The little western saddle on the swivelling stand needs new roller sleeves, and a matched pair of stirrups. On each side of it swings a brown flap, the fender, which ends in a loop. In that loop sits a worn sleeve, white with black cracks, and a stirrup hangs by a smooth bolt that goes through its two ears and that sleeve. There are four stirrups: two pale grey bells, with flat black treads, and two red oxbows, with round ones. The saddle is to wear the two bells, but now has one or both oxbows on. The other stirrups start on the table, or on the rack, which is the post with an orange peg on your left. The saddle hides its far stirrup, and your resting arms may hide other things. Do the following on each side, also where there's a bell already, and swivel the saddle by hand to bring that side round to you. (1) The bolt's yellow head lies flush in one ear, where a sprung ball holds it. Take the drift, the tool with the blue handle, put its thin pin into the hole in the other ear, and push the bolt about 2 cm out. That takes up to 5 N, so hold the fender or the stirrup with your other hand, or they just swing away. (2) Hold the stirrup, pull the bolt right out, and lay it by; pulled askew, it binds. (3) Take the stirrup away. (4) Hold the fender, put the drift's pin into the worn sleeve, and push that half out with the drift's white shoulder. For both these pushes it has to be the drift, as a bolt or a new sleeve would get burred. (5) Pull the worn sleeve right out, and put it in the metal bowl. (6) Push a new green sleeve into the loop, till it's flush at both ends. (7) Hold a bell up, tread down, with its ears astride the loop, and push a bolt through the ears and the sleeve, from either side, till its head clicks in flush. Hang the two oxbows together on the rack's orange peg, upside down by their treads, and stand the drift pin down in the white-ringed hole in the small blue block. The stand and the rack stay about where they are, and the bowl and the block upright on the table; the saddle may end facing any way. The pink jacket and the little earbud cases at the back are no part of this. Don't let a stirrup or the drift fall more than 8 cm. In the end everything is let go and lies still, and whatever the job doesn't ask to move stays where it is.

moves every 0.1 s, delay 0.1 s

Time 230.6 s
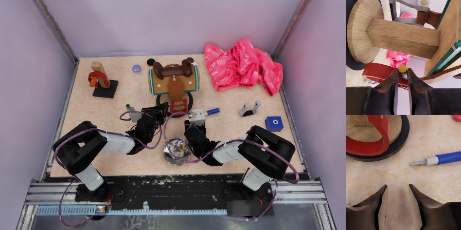C561 R517724367489532594599495513035 L486706380517525595496404526012

R488453517515503512500
R493464513511504509500
R495470511508504508500
R496472510507504507500
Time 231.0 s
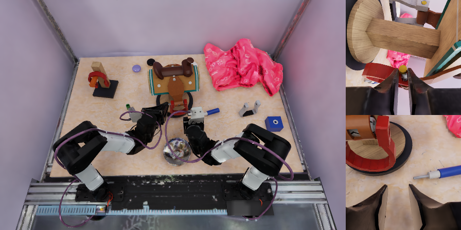C561 R516719369488525596599498513035 L486706380517525595496404526012

R496476508506503507500
R499483505504502505500
R500493502502501502500
hold
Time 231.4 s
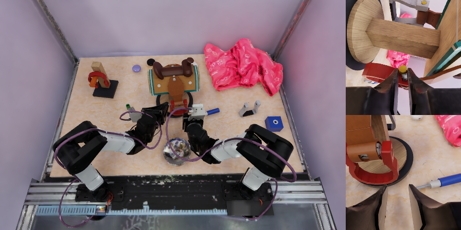C561 R514712371489518598599504510035 L486706380517525595496404526012

R500502500
R500503500
R500503500
R500503500
R499502500
R499502499
R499502499
R499503499
R499503499
R499503499
R499502499
R499503499
R499502499
R499502499
R496508506498499502500
R493515513496499504500
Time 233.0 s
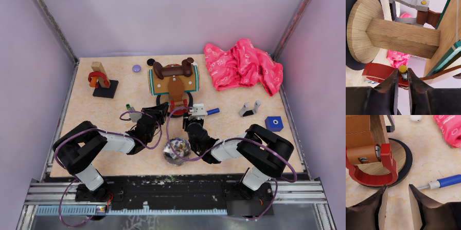C561 R515712372489517598599504510035 L486706380517525595496404526012

R493516520496499504500
R493513522497499505500
R493506522499499505500
R493503522500499505500
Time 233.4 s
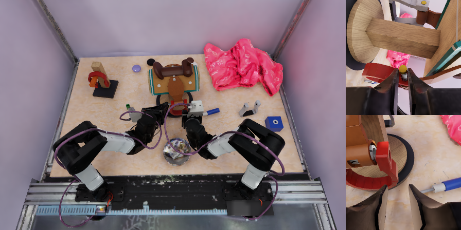C561 R513717378489522597599504510035 L486706380517525595496404526012

R494499516501499505500
R496497509501499505500
R496495503502499505500
R497494502502500505500
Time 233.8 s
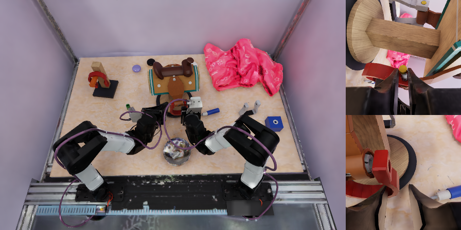C561 R513719381488523597599505511035 L486706380517525595496404526012

R498494503502500505500
R498495502502501504500
R499496502502501504500
R500497502
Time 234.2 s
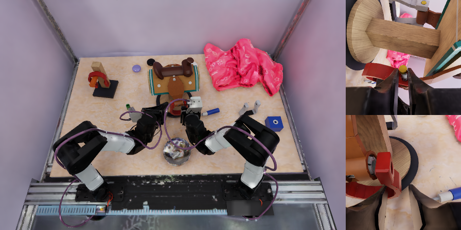C561 R512718382487522597599507512035 L486706380517525595496404526012

hold
hold
R501501500
R501502500
